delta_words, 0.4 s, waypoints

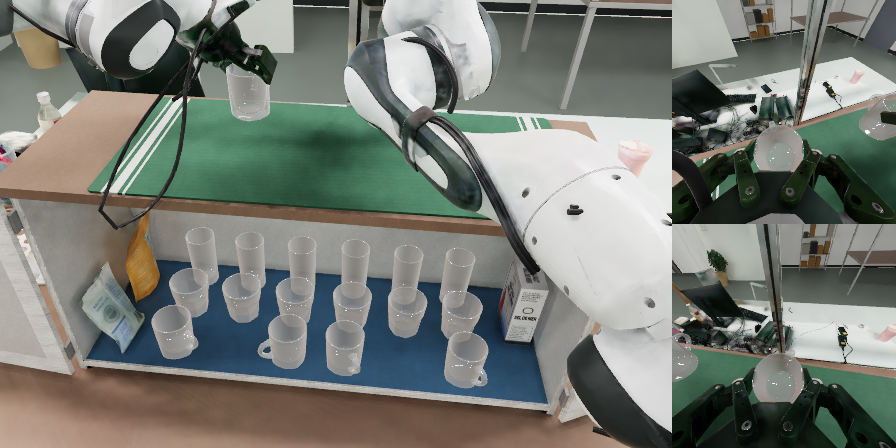R 98 375 887, -6 70 72, 100 0 8, 74. L -143 373 912, 28 72 64, 92 -1 -40, 74. Camera 903, 1 61 79, 100 -2 0

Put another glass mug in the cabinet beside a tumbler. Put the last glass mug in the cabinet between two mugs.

R up 1 near 3 tipaway 0 close 40 L left 1 up 2 near 2 tipaway 0 close 40
